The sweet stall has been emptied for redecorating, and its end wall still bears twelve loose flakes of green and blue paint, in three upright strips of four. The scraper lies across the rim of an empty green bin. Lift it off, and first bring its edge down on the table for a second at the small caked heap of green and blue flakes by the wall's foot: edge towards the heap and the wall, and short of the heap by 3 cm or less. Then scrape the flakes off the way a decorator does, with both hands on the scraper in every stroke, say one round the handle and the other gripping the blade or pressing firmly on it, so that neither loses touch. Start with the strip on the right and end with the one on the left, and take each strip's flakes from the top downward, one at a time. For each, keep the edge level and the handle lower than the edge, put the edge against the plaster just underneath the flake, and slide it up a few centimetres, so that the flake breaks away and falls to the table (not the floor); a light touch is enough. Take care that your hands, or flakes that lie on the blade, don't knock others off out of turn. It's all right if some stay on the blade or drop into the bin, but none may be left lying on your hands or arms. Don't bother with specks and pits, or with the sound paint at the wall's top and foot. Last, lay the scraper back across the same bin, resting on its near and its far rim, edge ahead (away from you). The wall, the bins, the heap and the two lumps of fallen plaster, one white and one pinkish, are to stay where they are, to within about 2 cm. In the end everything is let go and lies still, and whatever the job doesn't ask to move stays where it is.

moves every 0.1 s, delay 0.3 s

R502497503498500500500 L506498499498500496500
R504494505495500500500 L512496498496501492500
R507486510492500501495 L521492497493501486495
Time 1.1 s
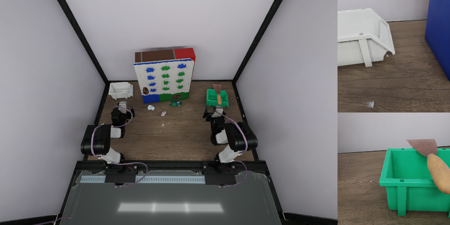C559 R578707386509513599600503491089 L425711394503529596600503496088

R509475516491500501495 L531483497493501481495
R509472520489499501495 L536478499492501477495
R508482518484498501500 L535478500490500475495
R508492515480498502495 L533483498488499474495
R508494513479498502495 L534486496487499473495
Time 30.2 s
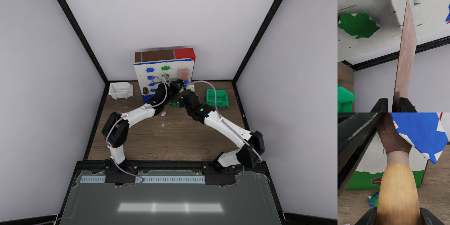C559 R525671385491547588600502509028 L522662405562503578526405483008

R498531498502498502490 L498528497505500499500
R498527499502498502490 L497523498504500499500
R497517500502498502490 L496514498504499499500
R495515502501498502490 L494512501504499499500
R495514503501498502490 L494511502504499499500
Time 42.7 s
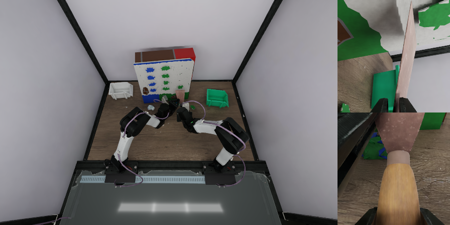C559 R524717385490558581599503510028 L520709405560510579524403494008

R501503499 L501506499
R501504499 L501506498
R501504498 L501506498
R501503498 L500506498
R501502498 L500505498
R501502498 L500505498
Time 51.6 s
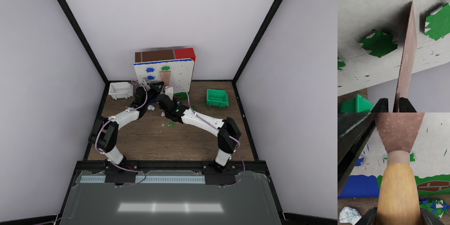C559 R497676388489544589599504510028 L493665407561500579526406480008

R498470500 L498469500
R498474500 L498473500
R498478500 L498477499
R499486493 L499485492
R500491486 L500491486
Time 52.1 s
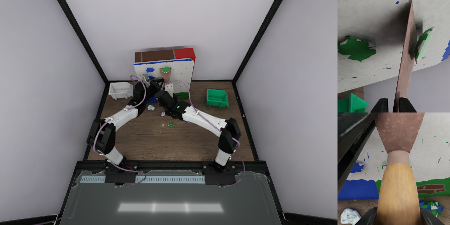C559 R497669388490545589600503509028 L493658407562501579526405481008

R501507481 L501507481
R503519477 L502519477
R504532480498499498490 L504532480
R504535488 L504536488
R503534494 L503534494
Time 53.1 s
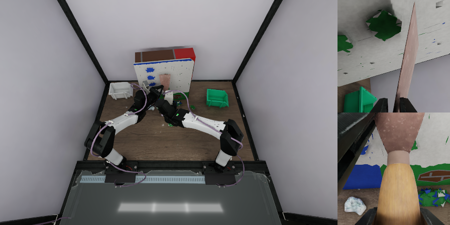C559 R496679382488544589599506510028 L492668401560502580528406482008

R501518503498499497490 L500519502
R500517504498498497490 L499518504
R500518504498498497490 L499519505
R500518504498498497490 L498520504
R499517504497498497490 L497518504
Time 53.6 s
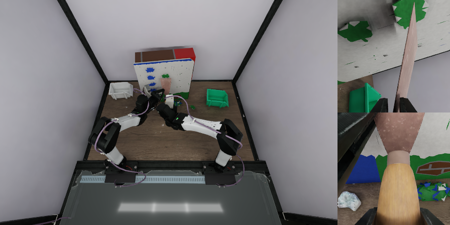C559 R497687382489543590599506509028 L493675401561500579526406480008

R498516505497497497490 L496517505
R499515505497497497490 L496517505
R499515505497497497490 L496516506
R499513506497497497490 L496515506
R499511505497497497490 L496513505
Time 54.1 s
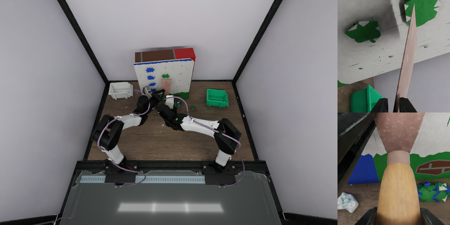C559 R497690384490542590599506509028 L494678402561499579526406479008

R499510503497497497490 L497512504
R500508502497498497490 L498510503
R501508502497498497490 L498509502
R501508501497498497490 L498510502
R501508501497498497490 L498510502
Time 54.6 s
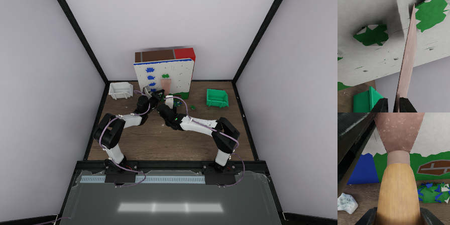C559 R497691385489542590599506509028 L493680404560499580526406479008

R501508501497498497490 L499509502
R500506500497498497490 L499507500
R500504499498498497490 L499505499
R501502499498499497490 L499503499
R501502499499499497490 L499502499
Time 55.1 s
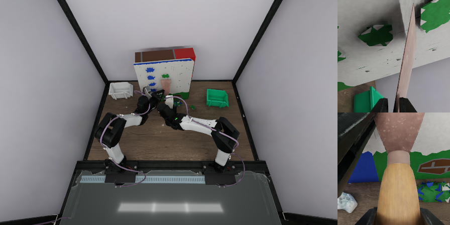C559 R497693385489543590599506510028 L493682404561499580525405480008

R501502499 L500502499
hold
hold
hold
hold
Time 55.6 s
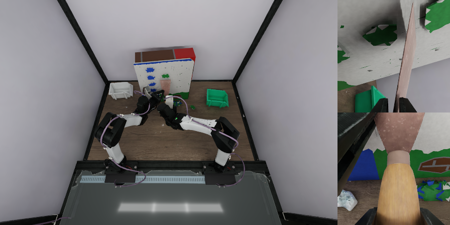C559 R497693385488544589599505511028 L493682404561500579525405481008

hold
hold
R500500504 L500500504
R500501509500499500490 L500500509501499500500
R499501512 L499500512
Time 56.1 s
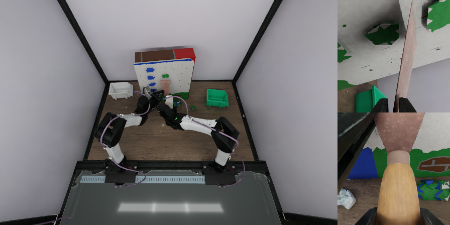C559 R497694385488544589599504511028 L493683404561500579525405481007

R499499514 L500497514
R499491512 L501488512
R499485509502501503490 L501482509
R499480506502501503490 L502476506
R499473505503501504490 L501470505
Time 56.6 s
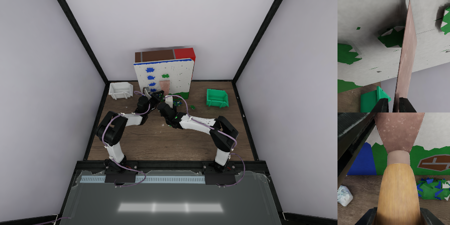C559 R497696387488547588599501513028 L492685406560501580526405482007

R499466504503501505490 L501463504
R498460504504501506490 L500456503503498499500
R498454504505501507490 L500449502504498498500
R497449503506500507490 L500443501505498498500
R497448504507500508490 L500441501507497497500
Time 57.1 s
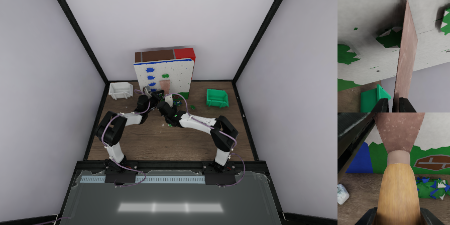C559 R498695387490550586599498513028 L492685406562504579527405484007

R497449504508500508490 L500441501508497496500
R498457497508500509490 L500449494508497496500
R498464491508501509490 L501457488508498496500
R499480486507501509490 L502474483508498497500
R500497482506501508490 L503491480507498497500
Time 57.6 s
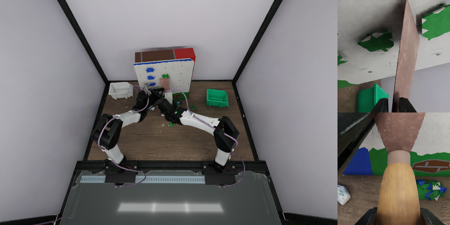C559 R498688387491551585599496513028 L492679406561507579528405487007

R500516484505501507490 L503511483505498498500
R500526490504502507490 L503521489504498498500
R500526496505503507490 L504521495505499498500
R500528500505503507490 L504523498505499497500
R498529501505503507490 L502525500505499498500
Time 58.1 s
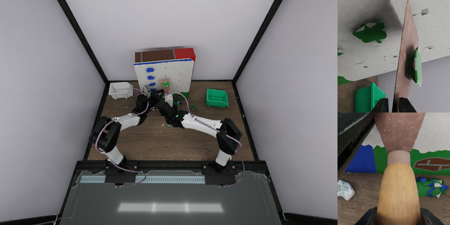C559 R498689382488549586599498515028 L492680401560504580527405485007

R497527502505503507490 L501523501504498498500
R497521502505503507490 L500517501504498498500
R497509502505503507490 L500505501504498498500
R497505503505503507490 L500501502505498498500
R497504505504502507490 L500500503504498498500
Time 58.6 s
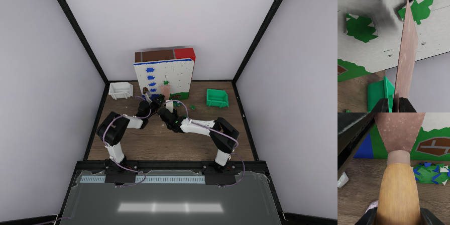C559 R498703381488549586599498515028 L493693401561504579527405484007

R497506505504502507490 L500502504504498498500
R497506505504502507490 L500502504503498498500
R497504505504502507490 L499500505503498498500
R497503507504501507490 L499499506503499498500
R497501507504501507490 L499497506503499498500
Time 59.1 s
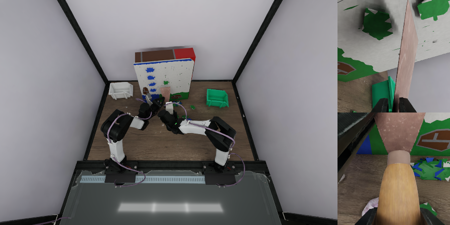C559 R498708382489548587599498514028 L493698401561503579527405483007

R498500508503501507490 L500497507503499498500
R498499508503502507490 L501495508503499498500
R499497507503502507490 L501493507503499499500
R499495507504502507490 L502491506503500499500
R500493506504502507490 L503489506503500498500
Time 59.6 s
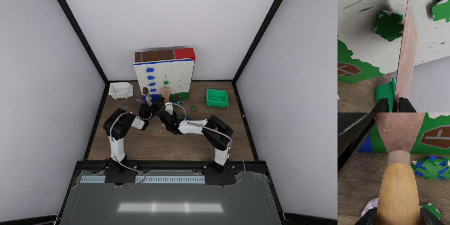C559 R498711383489548587599498514028 L492701402560502580527405483007

R500493506504503506490 L503489505503500498500
R501493506504503506490 L503489505503500498500
R501493505504503506490 L504489505503500499500
R501494505503503506490 L503490504503500499500
R500495503503502505490 L503492503
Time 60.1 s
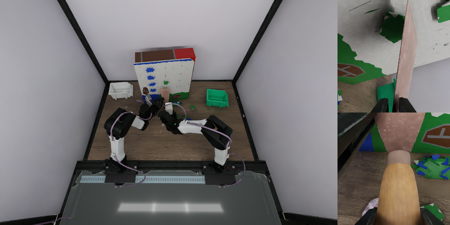C559 R497711384488548587599498515028 L492701403560502580527405483007

R500498501502502504490 L502495501
R500499500501501503490 L501497500
hold
hold
hold
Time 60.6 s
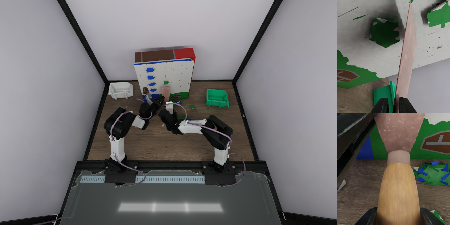C559 R497710385487545588599502513028 L492699404560500580526406480007

R500500503 L500500504
R501500508 L500500508
R500500511 L500500511
R499501512 L498501513
R497497509 L496499510
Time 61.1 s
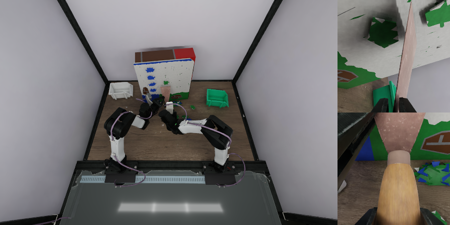C559 R497710386487544589599503513028 L493699404561500580526406480007

R496493507 L495494507
R496485504 L495487504
R496479502499498498490 L494481502
R496473500499498498490 L494474500
R497466499 L494467499
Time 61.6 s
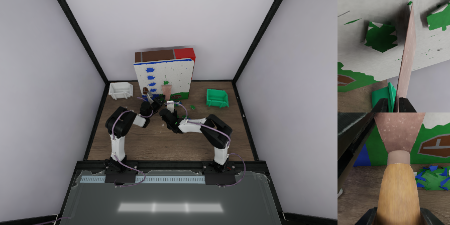C559 R498710388488543589599504511028 L494698407561499579526406479007

R498461498 L496462498
R499459497 L497459497
R500463497 L497464497
R500468497 L497469496
R500476491 L499476490
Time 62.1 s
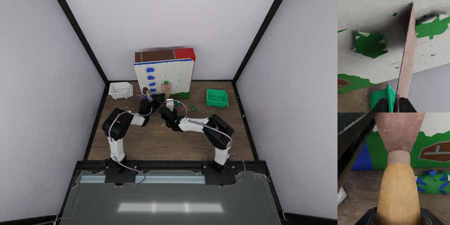C559 R498705388488545589599504511028 L493694407560502580527405482008

R501481485 L499481484
R502493479498499498490 L500495479499499498500
R502507474496498497490 L500510475497499498500
R502520477494498497490 L500525479495499498500
R502527482493498497490 L500532484494500498500
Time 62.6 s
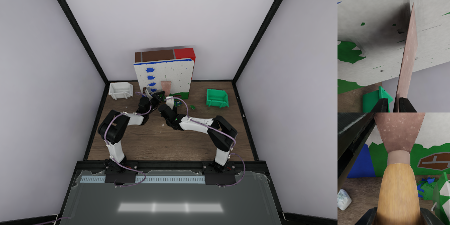C559 R498698387488544589599504511028 L493687406560501580527406481008

R502527488493498497490 L500533490494500497500
R502531490492498497490 L499538492493500497500
R500535491491498497490 L497542493492499498500
R498534492492498497490 L495540494492499499500
R497529494493497498490 L495534495494499499500
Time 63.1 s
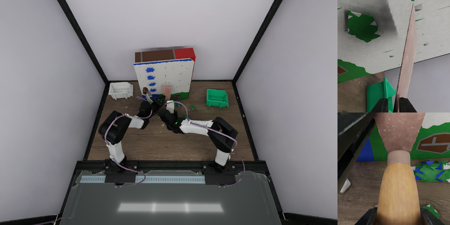C559 R499704382489548587599505510028 L494694401561503580525405485008

R498523496494497498490 L494528497495499499500
R498519498495497498490 L494523499496499499500
R497516499495497498490 L494520499496498499500
R497513499496497498490 L493516499497498499500
R496510501496497499490 L493513501497499500500
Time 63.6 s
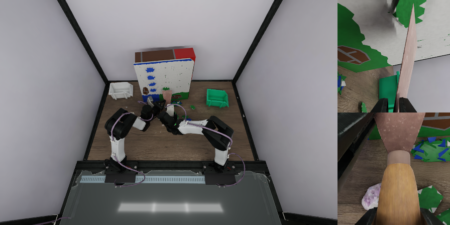C559 R499714381490554584600504509028 L495706401561508579524403491008

R496509503497497499490 L493511503
R496507504497497499490 L493510504
R496506505497497499490 L493508505
R497504506498497498490 L494506506
R498500506499498498490 L495502505
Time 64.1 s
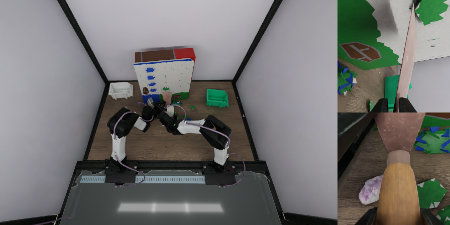C559 R499719381490556582599504509028 L494710401561510579524403494008

R498499505499498498490 L496500504
R497497504499497498490 L496499503
R497497504499498498490 L496498502
R497497504499498498490 L496498502
R498497504499498498490 L496498502
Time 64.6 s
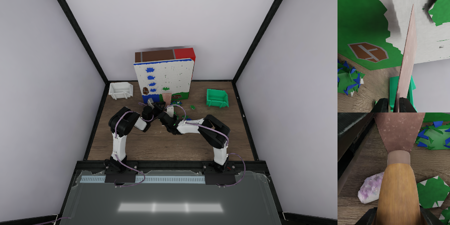C559 R499721381489557581599505510028 L494712402560512579525403495008

R498497503499498498490 L497498502
R500498502
hold
hold
R502501499 L500502499
R502501499 L500502499
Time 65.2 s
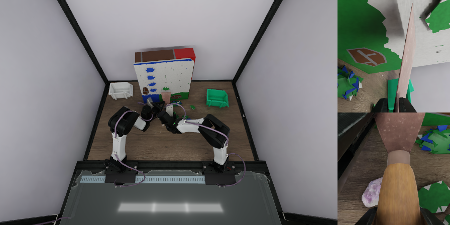C559 R497720383488558581599505511028 L493712403560510579524403495007

R502501499 L500502499
R502501499
hold
hold
hold
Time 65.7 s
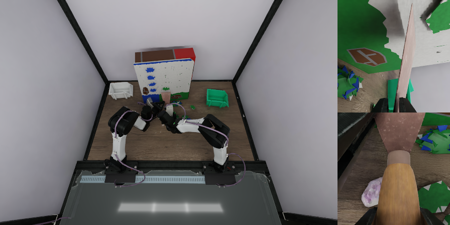C559 R497720382488558581599504511028 L493712403560510579523403495007

R500501504 L499501504
R498500509 L498500509
R497500512 L498500512
R497500514 L499500513
R497498510 L500498509
R498496505 L500495505
R498489502 L500489503
R498482502 L500482502
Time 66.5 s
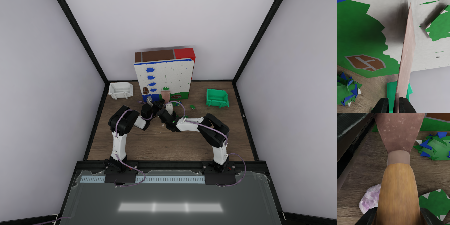C559 R497719385489558581599502512028 L492711406561509579523403494007

R498475501 L500474501
R498468500502500503490 L499467500
R498462500503500504490 L499460500
R498459500503500504490 L500456499
R499464499503501504490 L501461499
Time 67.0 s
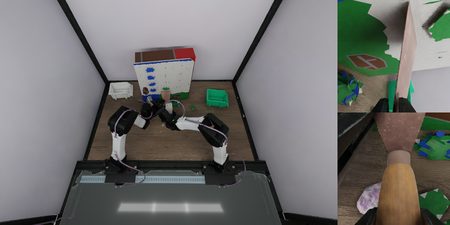C559 R498718385491561579599500512028 L492711406561512578524403497007

R499470499502501504490 L501467499
R500477493503501504490 L502475492
R500482486502501504490 L503480486
R494477481504501504490 L496474481
R487473477505501504490 L489469476503499500500
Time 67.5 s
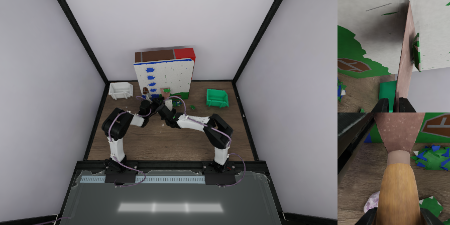C559 R497710385490560579599500513028 L492702406561512579524403496007

R479468481506501504490 L481463479504498500500
R474463487506501504490 L477459485506499500500
R471461493506501504490 L474456491506499500500
R469464494506501505490 L473459492506500501500
R468471494505501504490 L472467492504500502500
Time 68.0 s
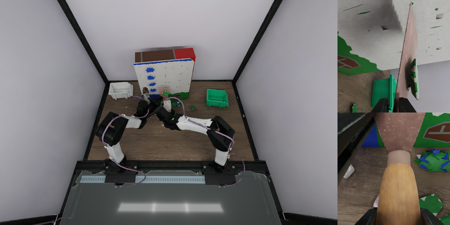C559 R494702381490557582599500513028 L489694401560510579524403494007

R468476494505501503490 L472473492502500503500
R470478495504501502490 L474476493501500503500
R471479495504501502490 L475475493501500503500
R475482498504501502490 L481479496501501503500
R479485501504502502490 L485482499501501503500
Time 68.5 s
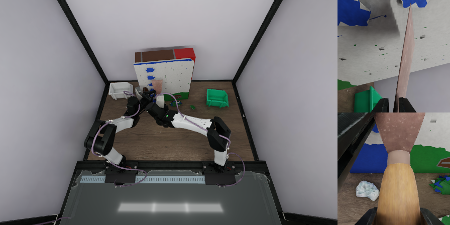C559 R483687381487549586599502513028 L478677400560500580522404483007

R485490504503502502490 L491486503500501503500
R488492505503502502490 L494489504
R491495504502502502490 L497492502
R492497503 L498495502
R493500501 L499498501
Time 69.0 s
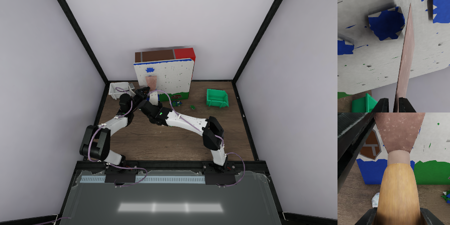C559 R476680382487546588599502514028 L470669401559498581523405480007

R494501500
R495502500
R495502500
R495503499
R495503499
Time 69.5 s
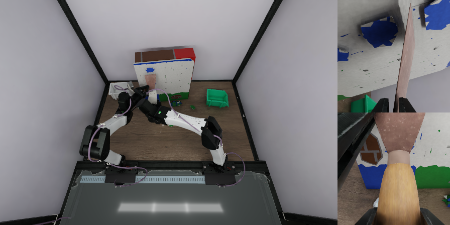C559 R475678383488545588599502513028 L469667402560497580523405479007

R495503499
R495502499
R496500499 L500498498
R496499499 L501497498
R497498500 L501496498
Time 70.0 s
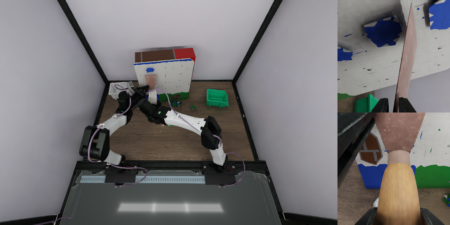C559 R474679383488546588599502512028 L469668402560500580526405482007

R497498500 L501496499
R497499500 L501497499
R497499500 L501497499
R497499500 L501497499
R497499500 L501497499
